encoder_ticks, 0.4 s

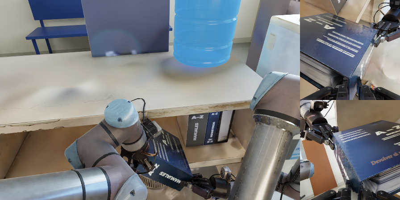R joints 48 -43 122 -57 -32 4, 399 -185 46, 19 96 19, 92 -11 -37, 15. L joints 31 -92 122 -138 -83 -173, 397 -37 181, 25 -18 -95, -88 -45 -15, 18. Camera -89 -10 774, 83 -9 -55, -12 -99 -3
2589,1553,3438,1403,1678,2099,15,2399,1002,3438,483,1103,75,18

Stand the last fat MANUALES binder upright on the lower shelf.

2543,1569,3419,1386,1632,2130,28,2378,1020,3394,545,1122,61,0
